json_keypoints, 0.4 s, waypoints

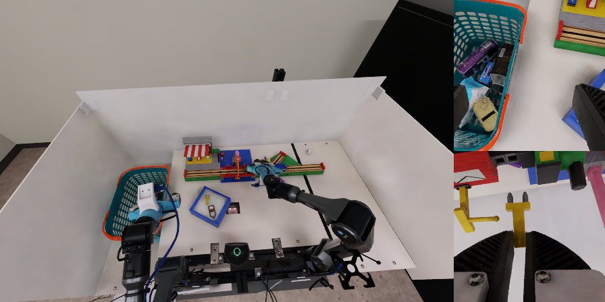R 418 -118 143, 85 -2 -53, 9 99 10, 9. L 213 326 225, 70 12 -71, 17 -99 1, 90. Camera -68 77 866, 62 -3 -79, -7 -100 -1
{"right": {"points": [316.5, -115.0, 206.8, 416.7, -132.0, 141.3, 419.2, -103.1, 144.2]}, "left": {"points": [129.2, 312.2, 309.7, 222.3, 272.1, 225.3, 203.8, 380.2, 224.8]}}

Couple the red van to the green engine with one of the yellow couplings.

{"right": {"points": [320.8, -122.7, 184.2, 420.4, -131.3, 117.0, 420.9, -111.3, 118.1]}, "left": {"points": [129.3, 311.6, 310.8, 221.8, 271.6, 225.4, 203.0, 380.4, 225.5]}}
